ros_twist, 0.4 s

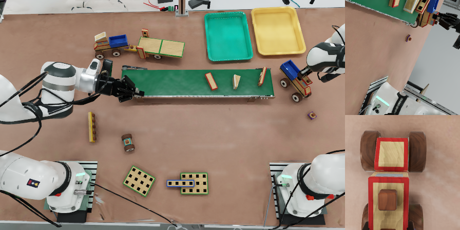R 471 -585 118, 0 0 -100, -49 87 0, 32. L 318 164 271, -11 -94 -32, 40 -34 85, 0. Camera -22 4 1024, 31 4 -95, 1 -100 -4

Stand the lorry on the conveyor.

right_twist: {linear: {x: 0.002, y: 0.001, z: 0.001}, angular: {x: 0.00, y: -0.01, z: 0.00}}
right_gripper: {position: 0.053}
left_twist: {linear: {x: 0.000, y: 0.000, z: 0.000}, angular: {x: 0.00, y: 0.00, z: 0.00}}
left_gripper: {position: 0.000}
